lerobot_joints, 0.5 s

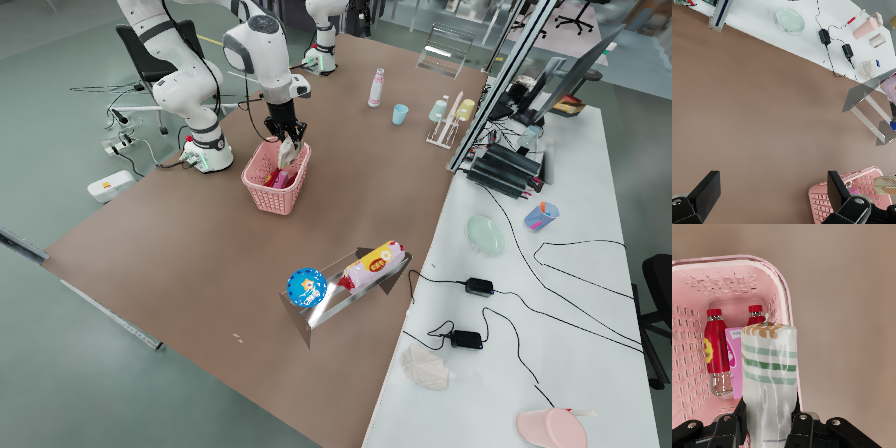R joints -5 -27 -1 -145 7 122 -108, 416 -550 287, 8 10 -99, 98 15 9, 36. L joints -37 -9 -14 -122 3 156 -62, 431 9 458, 47 -50 -73, 1 -82 57, 88. Camera 838 -1155 884, -20 54 -82, 89 44 8
{"right_j1.pos": -5.4, "right_j2.pos": -26.6, "right_j3.pos": -1.0, "right_j4.pos": -144.9, "right_j5.pos": 6.6, "right_j6.pos": 122.0, "right_j7.pos": -107.8, "right_grip.pos": 40, "left_j1.pos": -36.8, "left_j2.pos": -8.6, "left_j3.pos": -13.6, "left_j4.pos": -121.5, "left_j5.pos": 3.0, "left_j6.pos": 156.2, "left_j7.pos": -62.0, "left_grip.pos": 100}

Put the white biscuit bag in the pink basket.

{"right_j1.pos": -3.7, "right_j2.pos": -34.9, "right_j3.pos": -0.9, "right_j4.pos": -154.4, "right_j5.pos": 7.3, "right_j6.pos": 123.3, "right_j7.pos": -111.8, "right_grip.pos": 0, "left_j1.pos": -36.8, "left_j2.pos": -8.6, "left_j3.pos": -13.6, "left_j4.pos": -121.5, "left_j5.pos": 3.0, "left_j6.pos": 156.2, "left_j7.pos": -62.0, "left_grip.pos": 99}
